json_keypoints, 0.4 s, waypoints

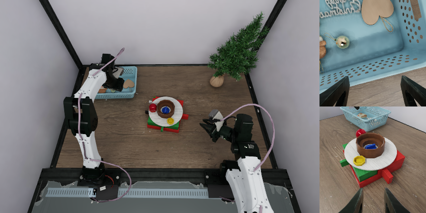R 206 -194 189, 60 70 -38, 76 -65 0, 24. L 466 252 136, 34 -6 -94, -26 -97 -4, 57. Camera -168 -8 952, 52 2 -85, 0 -100 -2
{"right": {"points": [134.1, -278.6, 234.5, 190.0, -180.1, 189.2, 223.0, -208.5, 189.1]}, "left": {"points": [425.0, 259.1, 248.1, 456.0, 215.3, 134.1, 476.0, 289.6, 136.9]}}

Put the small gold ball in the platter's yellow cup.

{"right": {"points": [134.1, -278.6, 234.8, 189.9, -180.1, 189.4, 223.2, -208.7, 189.4]}, "left": {"points": [452.4, 294.1, 233.3, 494.6, 253.6, 121.4, 500.2, 331.9, 122.7]}}
